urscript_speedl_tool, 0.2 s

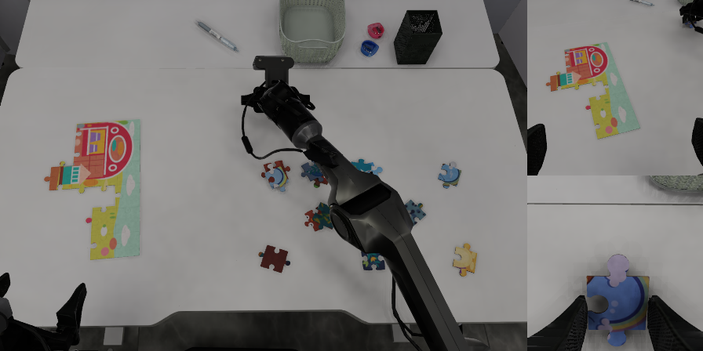R 37 835 587, -1 79 61, 100 1 1, 41. L -294 618 115, 9 53 84, 99 2 -12, 100. Camera 863, 2 91 42, 100 -2 0

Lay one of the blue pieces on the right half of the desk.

speedl(in_tool([0.004, -0.017, -0.015, 0.05, 0.00, 0.02]), a=5) # right
rq_move(116) # right
speedl(in_tool([0.000, 0.000, 0.000, 0.00, 0.00, 0.00]), a=5) # left
rq_move(0) # left
